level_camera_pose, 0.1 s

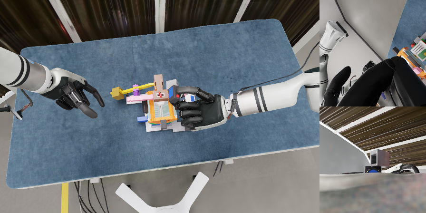R 35 458 209, -76 -38 53, -49 87 -8, 25, tips -17 97 108, -35 119 134, -30 86 77, -42 86 60, -61 81 54. L -157 482 177, 83 39 -40, -5 77 64, 73, tips 15 81 127, 33 142 144, 31 83 84, 45 84 67, 61 81 58. Camera 760, 0 93 36, 100 0 0
R509615302424462553451587492025t500500500i500500500m500500500r500500500l500500500 L461620294583539460495577564073t500500500i500500500m500500500r500500500l500500500

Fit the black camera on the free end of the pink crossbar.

R503614299432460561440579485000 L461620294583539460495577564081t500501500i500499500
